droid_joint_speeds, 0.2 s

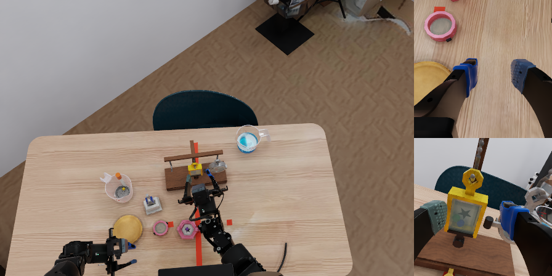R joints 22 2 -36 47 7 -27 33, 397 -11 149, 99 14 -3, 15 -96 25, 58. L joints -27 -57 73 51 8 -36 -58, 170 216 72, 8 -77 -63, -99 -11 0, 37. Camera -29 -26 1299, 44 -2 -90, -6 -100 -1

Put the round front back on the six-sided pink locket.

[-0.39, 0.19, -0.05, 0.50, -0.06, -0.12, -0.09, 0.39, 0.15, -0.06, -0.19, 0.31, -0.41, -0.05, 0.55, 0.60]
